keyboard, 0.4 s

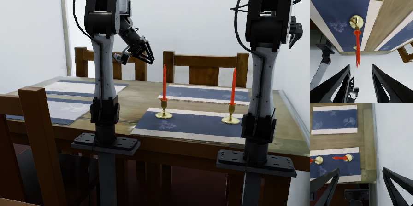R 405 99 998, 13 87 48, 96 1 -27, 98. L -16 176 1132, 66 75 -2, 10 -6 99, 49. Camera 409, 0 30 95, 100 -1 0

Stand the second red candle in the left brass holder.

L> a2 r3
